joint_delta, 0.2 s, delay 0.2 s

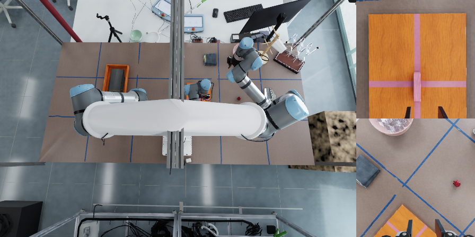R joints 70 -65 120 -125 131 78, 513 -421 342, 0 1 -100, -77 -64 0, 39. L joints -19 -167 -60 -88 -103 -75, 353 -207 102, 0 0 -100, -4 -100 0, 45. Camera -175 -30 1576, 23 1 -97, 1 -100 -1

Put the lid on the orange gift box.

R500500500500500500501 L493506588407496504499
